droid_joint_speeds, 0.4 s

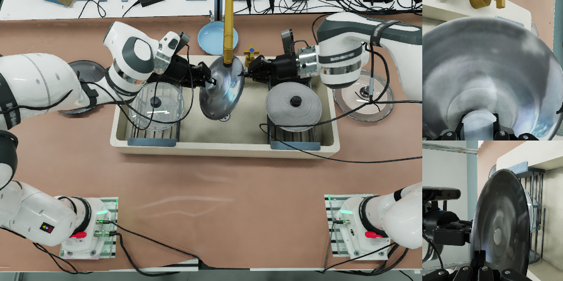R joints 31 -1 1 -132 98 129 -39, 433 -61 324, 4 94 -34, -1 -34 -94, 4. L joints -25 5 -13 -124 -70 137 17, 431 44 272, -4 -77 -64, -2 -64 77, 32. Camera -38 30 1035, 32 1 -95, 0 -100 -2

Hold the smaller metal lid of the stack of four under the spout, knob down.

[0.00, 0.00, 0.00, 0.00, 0.00, 0.00, 0.00, 0.99, -0.01, 0.00, 0.01, 0.01, 0.02, -0.01, -0.01, 0.21]
